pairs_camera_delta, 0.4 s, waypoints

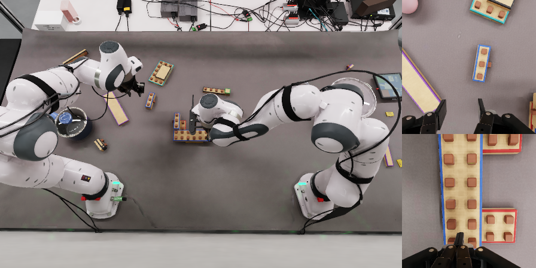R 45 -2 1221, 4 36 93, 1 -93 36, 0. L -336 -201 1187, 0 34 94, 100 2 -1, 49. Camera 1214, -1 -34 -94

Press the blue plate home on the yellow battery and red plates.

R: position x=-2 y=+0 z=+9 rotation rx=+0.6 ry=-1.0 rz=+0.5 grip=-1 | L: rotation rx=+0.1 ry=+0.1 rz=-0.2 grip=-1
